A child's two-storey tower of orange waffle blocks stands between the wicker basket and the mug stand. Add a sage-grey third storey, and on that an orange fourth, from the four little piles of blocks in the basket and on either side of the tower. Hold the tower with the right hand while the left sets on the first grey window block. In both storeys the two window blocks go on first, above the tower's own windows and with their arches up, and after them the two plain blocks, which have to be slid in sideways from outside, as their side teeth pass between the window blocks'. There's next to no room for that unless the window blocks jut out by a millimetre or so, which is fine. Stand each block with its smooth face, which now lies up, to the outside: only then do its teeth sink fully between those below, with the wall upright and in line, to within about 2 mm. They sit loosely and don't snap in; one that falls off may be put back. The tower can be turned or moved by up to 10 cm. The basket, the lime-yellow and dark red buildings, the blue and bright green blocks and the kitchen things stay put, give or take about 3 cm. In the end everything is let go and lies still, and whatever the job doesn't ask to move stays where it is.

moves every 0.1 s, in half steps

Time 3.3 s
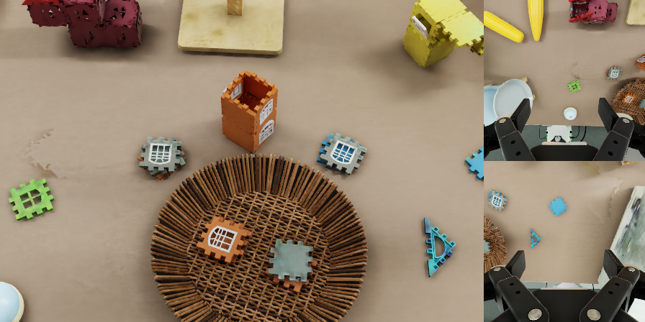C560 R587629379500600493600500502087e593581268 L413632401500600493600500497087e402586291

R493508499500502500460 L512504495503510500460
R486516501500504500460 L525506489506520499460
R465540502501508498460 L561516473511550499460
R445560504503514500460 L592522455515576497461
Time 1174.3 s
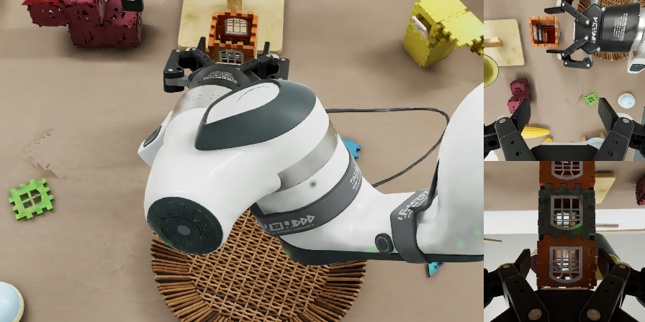C560 R494673400511540591401501511077e576590287 L469640390500600499489500401087e410585288

R496502505
R496500499
R497498497
R498498496
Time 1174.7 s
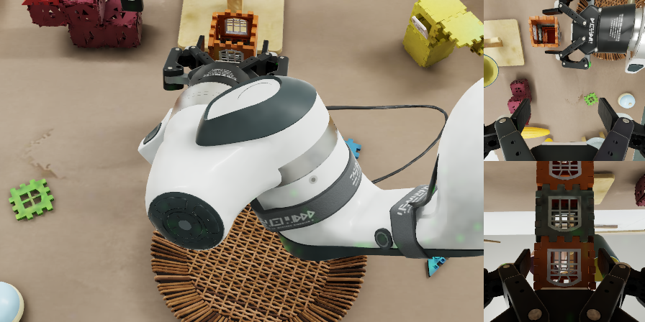C560 R494674400510541591401501511077e576590288 L469640390500600499489499401087e410585288

R498498496
hold
hold
hold
R504498498
R504498498
R504498498
R504498498
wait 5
R504500498500502500492
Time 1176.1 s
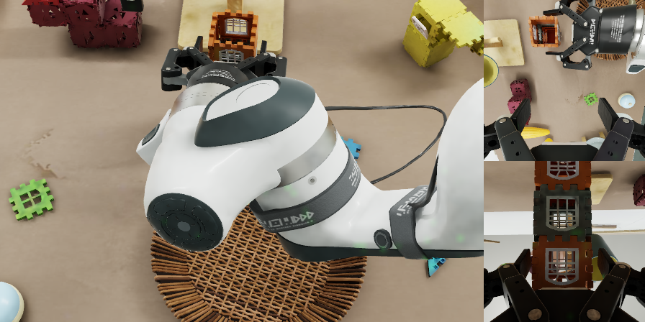C560 R493673400510541591401500511077e576590288 L469640390500600499489499401087e410585288

R503500500500502500492
R503500500500502500492
hold
hold
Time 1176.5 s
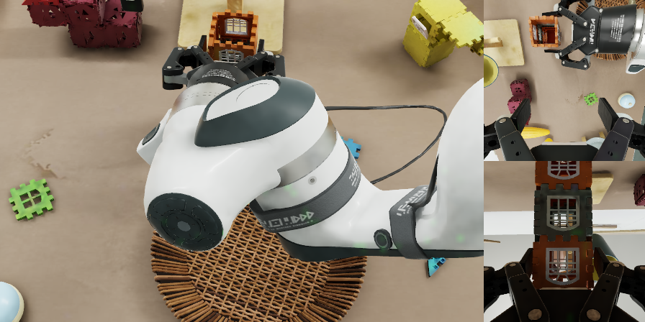C560 R493673400510541591401501511069e576590288 L469640390500600499489499401087e410585288

hold
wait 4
R500500497499500502492
R501500498500500500492
R500500500500500500493
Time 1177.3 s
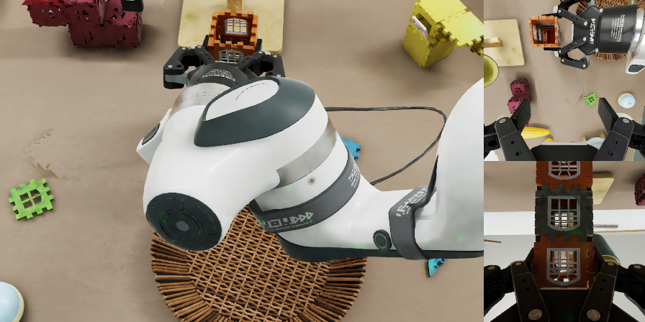C560 R493673400511541591401500511061e576590288 L469640390500600499489499401087e410585288

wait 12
R498500499
hold
hold
hold
hold
hold
hold
hold
hold
hold
hold
hold
R502500501500500500494
R502500501500500500494
R502500501500500500494
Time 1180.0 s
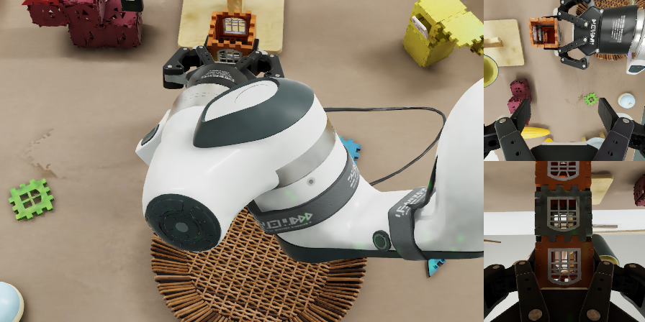C560 R493673400510541591401500511055e576590288 L469640390500600499489499401087e410585288

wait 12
R498500499
R500500497
hold
hold
hold
hold
hold
hold
hold
hold
hold
R498500499500500500505
R498500499499500502505
